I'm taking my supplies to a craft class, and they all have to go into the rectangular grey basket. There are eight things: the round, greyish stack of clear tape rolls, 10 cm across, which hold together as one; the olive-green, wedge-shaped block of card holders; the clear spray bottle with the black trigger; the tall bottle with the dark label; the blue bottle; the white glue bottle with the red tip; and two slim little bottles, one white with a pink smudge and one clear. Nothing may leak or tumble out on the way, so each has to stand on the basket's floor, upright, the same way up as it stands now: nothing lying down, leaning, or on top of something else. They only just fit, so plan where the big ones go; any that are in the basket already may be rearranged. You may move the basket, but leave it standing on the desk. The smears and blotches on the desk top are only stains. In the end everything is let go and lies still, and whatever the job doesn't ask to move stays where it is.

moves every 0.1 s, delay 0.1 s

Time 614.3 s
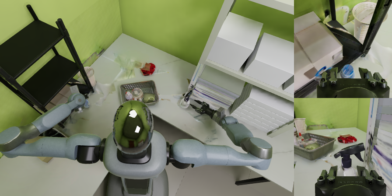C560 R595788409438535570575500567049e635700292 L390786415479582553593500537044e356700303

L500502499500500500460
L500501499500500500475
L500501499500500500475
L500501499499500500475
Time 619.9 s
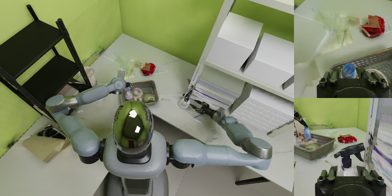C560 R595788409438535570575500567049e635700292 L470783444508583555599500486043e383721360

L501462482
L502459488
L503459495
L502467501e499474503
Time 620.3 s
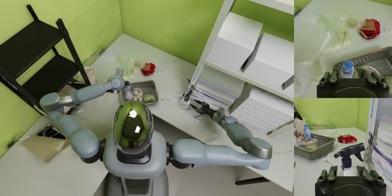C560 R595788409438535570575500567049e635700292 L469769439508583555599500486043e381713359

L502476501e499473503
L500488501
L501495500
hold
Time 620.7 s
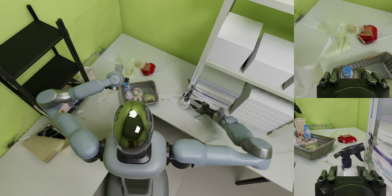C560 R595788409438535570575500567049e635700293 L469763440508583556599500486043e380706360

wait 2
R495502505
R491505509
R486507513
R485509514
